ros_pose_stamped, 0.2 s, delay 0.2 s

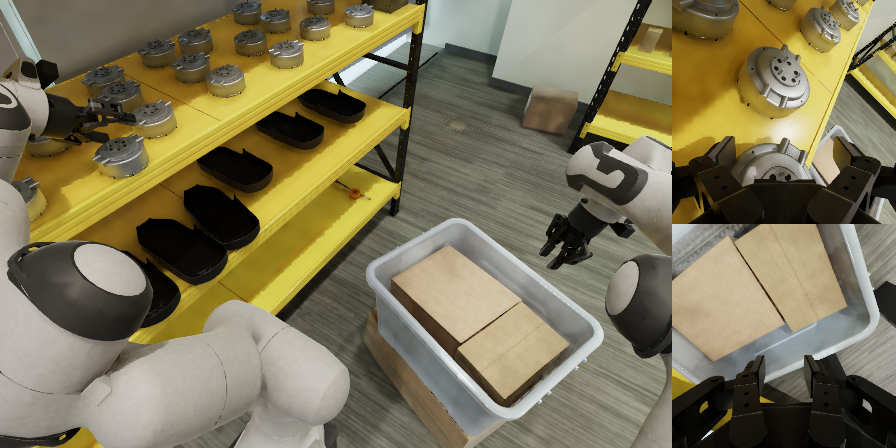R 635 -51 162, -26 24 -94, -77 -64 5, 35. L 151 771 473, 78 -3 -63, 40 -75 53, 85. Camera -202 -15 959, 57 40 -72, 58 -82 -1
right_pose: {position: {x: 0.6354, y: -0.0514, z: 0.1618}, orientation: {x: -0.889, y: 0.421, z: 0.170, w: 0.053}}
right_gripper: {position: 0.0355}
left_pose: {position: {x: 0.1515, y: 0.7711, z: 0.4733}, orientation: {x: 0.845, y: 0.315, z: 0.398, w: 0.165}}
left_gripper: {position: 0.0849}

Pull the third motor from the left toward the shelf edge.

right_pose: {position: {x: 0.6355, y: -0.0514, z: 0.1620}, orientation: {x: -0.889, y: 0.421, z: 0.171, w: 0.054}}
right_gripper: {position: 0.0359}
left_pose: {position: {x: 0.1519, y: 0.7533, z: 0.4637}, orientation: {x: 0.843, y: 0.334, z: 0.390, w: 0.158}}
left_gripper: {position: 0.0850}
